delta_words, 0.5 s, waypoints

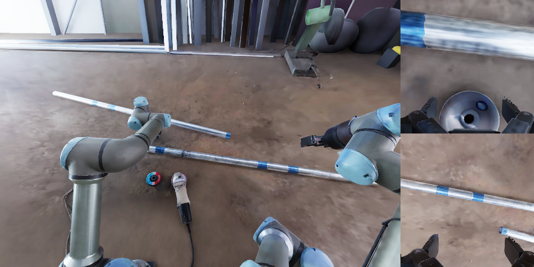R 439 540 427, -1 88 47, -100 -1 -1, 87. L -338 939 807, 0 100 0, -100 0 8, 87. Camera 971, 0 74 67, 100 0 0

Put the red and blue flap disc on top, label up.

L right 23 up 34 near 128 tipaway 0 open 1
